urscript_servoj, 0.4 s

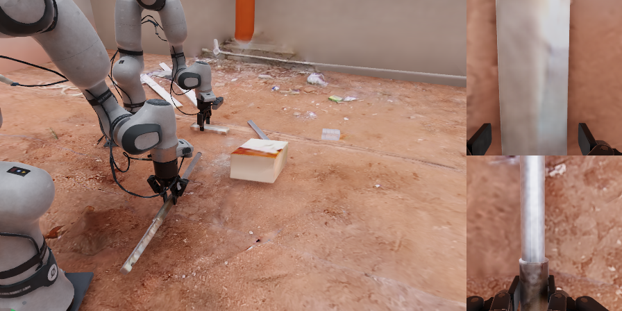R joints 81 10 -25 -150 16 159 -37, 253 -122 56, -1 3 -100, 98 -21 -2, 31. L joints 1 8 11 -164 -8 172 38, 330 567 19, -1 0 -100, -31 -95 0, 89. Camera 448 -923 676, 2 87 -49, 100 -3 0
servoj([1.4094, 0.1826, -0.4304, -2.6103, 0.2799, 2.7688, -0.6416]) # right
rq_move(167) # right
servoj([0.0239, 0.1395, 0.1979, -2.8706, -0.1458, 2.9968, 0.6661]) # left
rq_move(0) # left

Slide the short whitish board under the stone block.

rq_move(254) # right
servoj([0.0348, 0.1529, 0.1827, -2.8650, -0.1651, 3.0043, 0.6804]) # left
rq_move(127) # left
